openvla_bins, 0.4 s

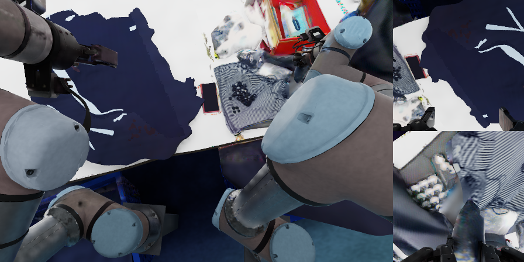R 423 -250 801, 13 -4 99, -96 -24 12, 32. L -238 -164 484, 9 -13 99, -99 -8 9, 88. Camera 819, -3 -38 -93

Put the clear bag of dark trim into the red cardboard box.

128 128 129 128 128 128 0 128 128 128 128 128 128 255
